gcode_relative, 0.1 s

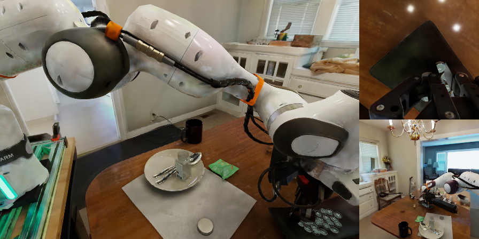R 687 -365 33, -1 7 -100, 81 59 4, 17. Camera 285 -527 485, 34 82 -46, 92 -39 -2

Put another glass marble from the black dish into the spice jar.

G91 G1 X-6.7 Y8.4 Z10.1 A0.0 B0.0 C0.6 S0.4
